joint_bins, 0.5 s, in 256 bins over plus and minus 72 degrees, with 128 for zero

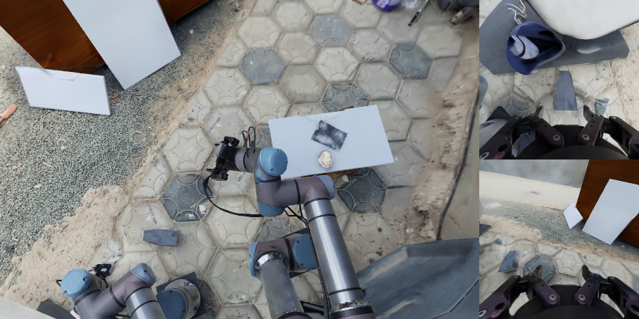R joints 77 -120 135 -133 -54 -238, 411 -49 381, 49 48 -73, 78 -61 12, 88. L joints 109 -123 151 -107 -80 73, 97 471 156, -23 9 -97, 79 60 -13, 88. Camera 64 -19 1343, 30 -11 -95, -35 -94 0

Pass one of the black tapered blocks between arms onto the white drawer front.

128 128 128 128 128 127 255 128 128 129 127 128 128 255
